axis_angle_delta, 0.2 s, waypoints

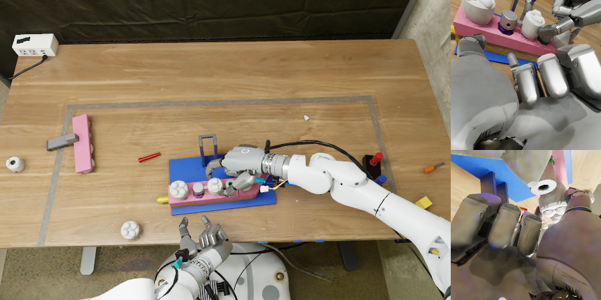R 436 2 100, -26 46 -85, -87 -50 0, 39, tips -66 -141 228, -63 -192 230, -31 -146 129, -10 -149 126, 9 -156 117. L 347 65 93, 96 23 -13, 15 -87 -46, 40, tips -54 140 219, -53 190 221, -20 149 122, 1 151 118, 20 157 110. Camera 107 0 1036, 42 -2 -91, -6 -100 0

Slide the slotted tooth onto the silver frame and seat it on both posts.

right position: 0.0 0.0 -0.4; rotation: 0.25 -0.91 0.33 0.3; gripper: 0.0; thumb: 0.0 0.0 0.0; index: 0.0 0.0 0.0; ring: 0.0 0.0 0.0
left position: 0.0 0.0 0.0; rotation: -0.63 -0.26 -0.73 0.4; gripper: 4.3; thumb: 0.0 0.0 0.0; index: 0.0 0.0 0.0
